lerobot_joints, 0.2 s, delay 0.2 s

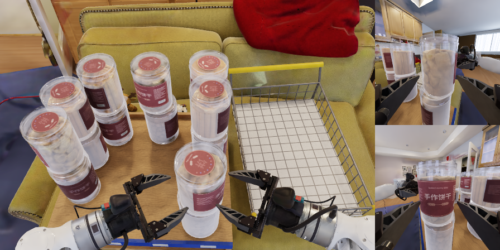R joints -110 -72 110 -124 24 19 72, 344 -64 330, 41 91 0, 91 -41 0, 87. L joints 112 -79 -112 -126 -19 19 -74, 341 64 328, 44 -90 0, -90 -44 0, 86. Camera 4 -1 966, 65 4 -76, 1 -100 -4
{"right_j1.pos": -110.4, "right_j2.pos": -71.7, "right_j3.pos": 109.7, "right_j4.pos": -124.5, "right_j5.pos": 24.3, "right_j6.pos": 18.9, "right_j7.pos": 71.7, "right_grip.pos": 100, "left_j1.pos": 111.9, "left_j2.pos": -78.9, "left_j3.pos": -111.6, "left_j4.pos": -126.4, "left_j5.pos": -19.1, "left_j6.pos": 18.9, "left_j7.pos": -74.2, "left_grip.pos": 99}

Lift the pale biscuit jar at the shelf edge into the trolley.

{"right_j1.pos": -109.3, "right_j2.pos": -72.0, "right_j3.pos": 107.4, "right_j4.pos": -124.8, "right_j5.pos": 23.1, "right_j6.pos": 19.5, "right_j7.pos": 70.0, "right_grip.pos": 100, "left_j1.pos": 110.8, "left_j2.pos": -79.0, "left_j3.pos": -109.6, "left_j4.pos": -126.5, "left_j5.pos": -18.0, "left_j6.pos": 19.3, "left_j7.pos": -72.8, "left_grip.pos": 99}
